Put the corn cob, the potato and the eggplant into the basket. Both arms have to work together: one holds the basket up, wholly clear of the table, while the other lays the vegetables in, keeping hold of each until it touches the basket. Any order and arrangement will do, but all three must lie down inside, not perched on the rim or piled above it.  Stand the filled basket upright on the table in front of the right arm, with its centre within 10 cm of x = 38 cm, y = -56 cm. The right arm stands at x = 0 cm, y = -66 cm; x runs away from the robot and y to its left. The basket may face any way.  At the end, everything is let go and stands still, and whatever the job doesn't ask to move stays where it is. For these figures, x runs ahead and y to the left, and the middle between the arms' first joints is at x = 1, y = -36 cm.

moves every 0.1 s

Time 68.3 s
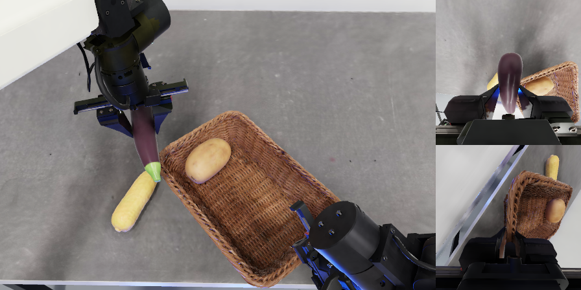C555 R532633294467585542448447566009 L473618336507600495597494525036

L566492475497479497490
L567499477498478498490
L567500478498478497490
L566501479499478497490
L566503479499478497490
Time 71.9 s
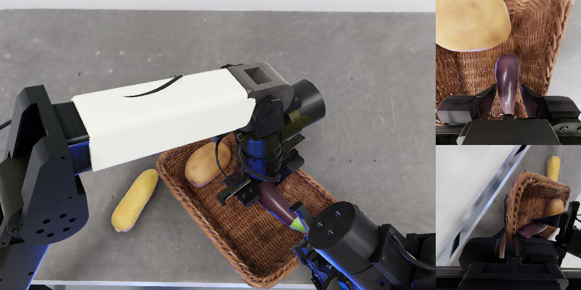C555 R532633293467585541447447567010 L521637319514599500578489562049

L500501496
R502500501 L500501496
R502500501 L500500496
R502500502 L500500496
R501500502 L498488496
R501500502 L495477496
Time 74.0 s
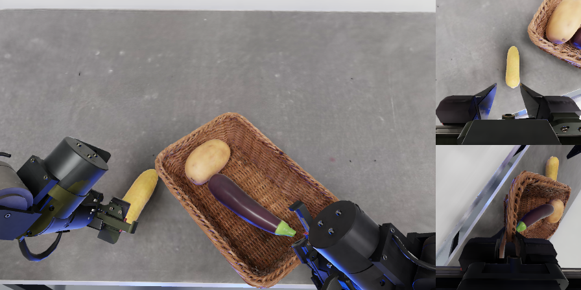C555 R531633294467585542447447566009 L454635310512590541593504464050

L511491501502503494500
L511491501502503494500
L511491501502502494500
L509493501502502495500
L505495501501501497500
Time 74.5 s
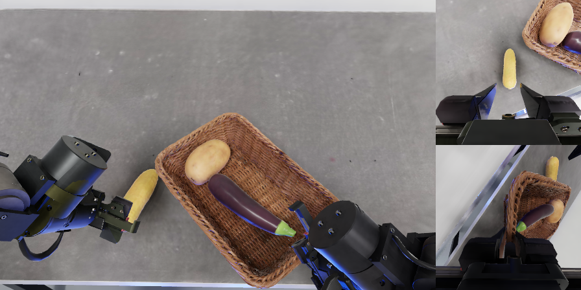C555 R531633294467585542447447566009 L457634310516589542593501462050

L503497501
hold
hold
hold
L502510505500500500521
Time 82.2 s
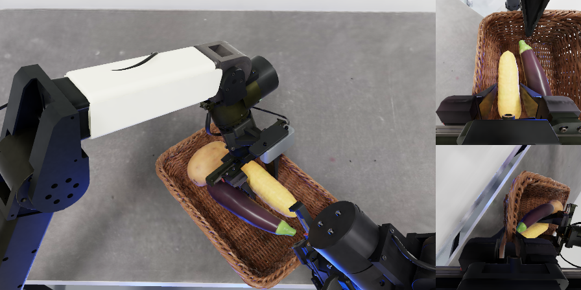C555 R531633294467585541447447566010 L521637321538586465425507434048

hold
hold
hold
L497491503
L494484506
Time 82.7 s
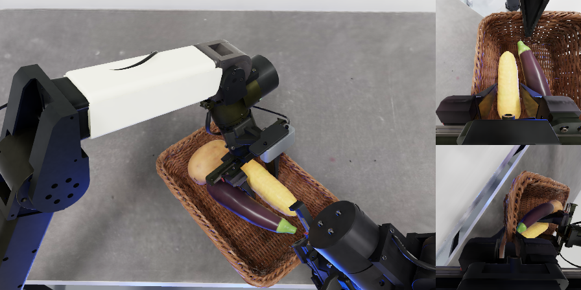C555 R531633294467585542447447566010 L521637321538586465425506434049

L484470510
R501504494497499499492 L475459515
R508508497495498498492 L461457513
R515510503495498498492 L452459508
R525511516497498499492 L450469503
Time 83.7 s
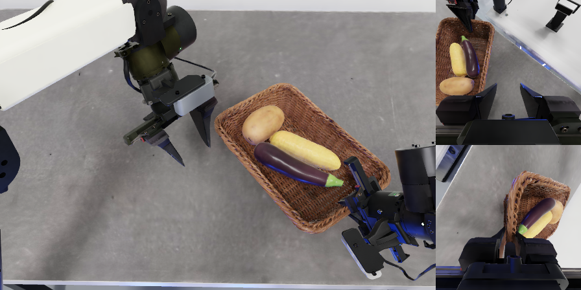C555 R556636315472584546452446569010 L491620327536586464425504434049

R520513527499491505492 L501491500501500497500
R515515525500491506492 L502491500501500497500
R506517516499492507492 L502491500501500497500
R499518508499493508492 L502491500502500497500
R492515502499494508492 L502493500501500497500
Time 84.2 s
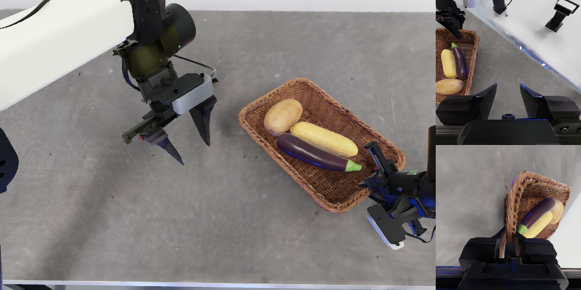C555 R567643327472584547448446566009 L491618327537586464424505435049

R489513498499494509492 L502495500
R487510493497495508492 L501498501
R486507489496495508492
R486505488495496508492
R486505488495496508492
R486506487495496508492
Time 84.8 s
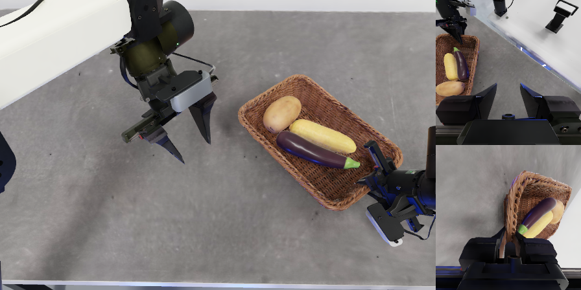C555 R568645328470583548448444565009 L491617327538585464425506435049

R486505487495496508492
R488504489496496507492
R491502493498497505492
R494501497499498503492
R497500499
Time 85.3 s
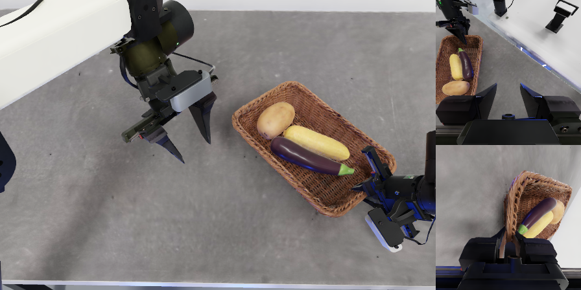C555 R565646326464582544449443565009 L491617327538585464425506435049

R498500499
hold
hold
hold
R500499500500500500522
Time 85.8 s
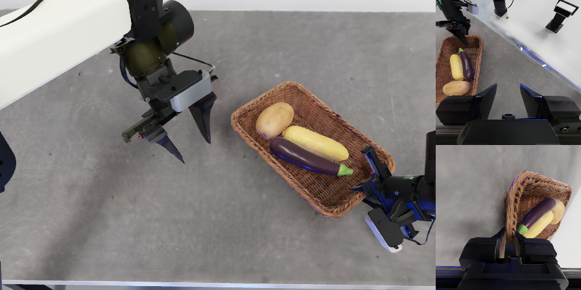C555 R564646326463582544450443565011 L491617327538585464425507435049

R500499500500500500522
R501501500500500499517
R505504499498502497500
R505504498498502497500
R504504498498502497500
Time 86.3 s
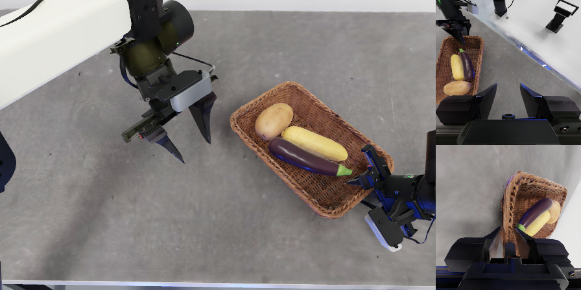C555 R564646326462581545450441564030 L491617327538585464425507435049

R503503498
R505494495
R508486491
R514470482
R518459474
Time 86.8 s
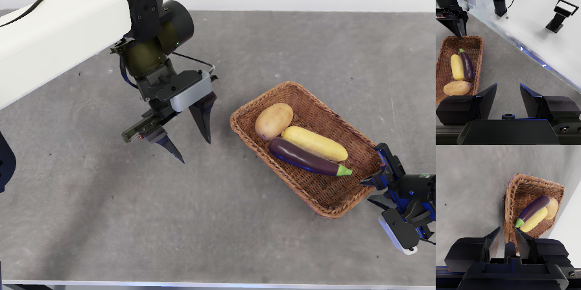C555 R568638322465582545450443565030 L491617327538585464425507435049

R518457468
R516462466499497502500
R510474471498497502500
R504482478499497501500
R500492488
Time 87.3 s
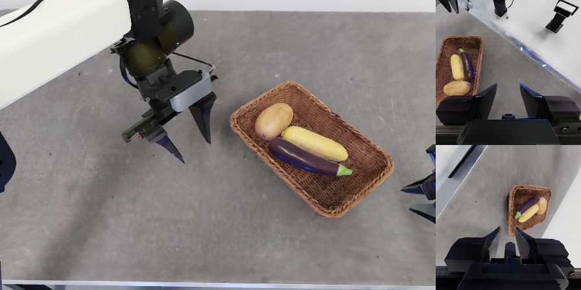C555 R575624311464582545450443565030 L491617327538585464425507435049

R499496495
R498499498
R498498499
R498498500
hold
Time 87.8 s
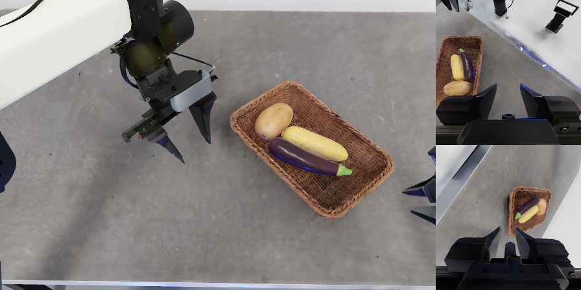C555 R575624310464582544450443565030 L491617327538585464425507435049

hold
hold
hold
hold
hold
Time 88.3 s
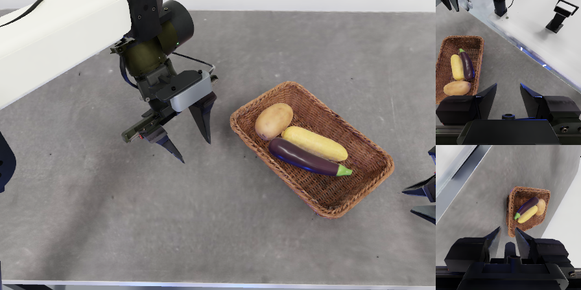C555 R575623310463582544450442565030 L491617327538585464425507435049

hold
hold
hold
hold
hold
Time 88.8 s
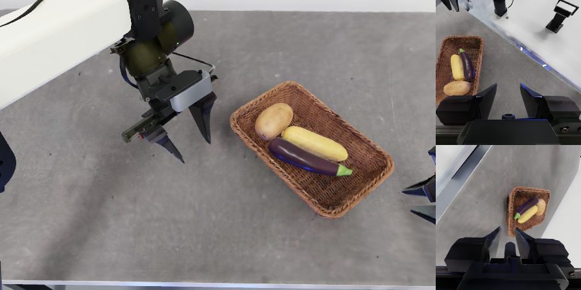C555 R575623310463582544450442564030 L491617327538585464425507435049

hold
hold
hold
hold
hold
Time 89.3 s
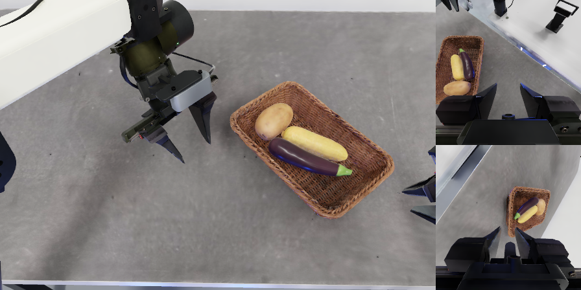C555 R575623310463582544450442564030 L491617327538585464425507435049

done
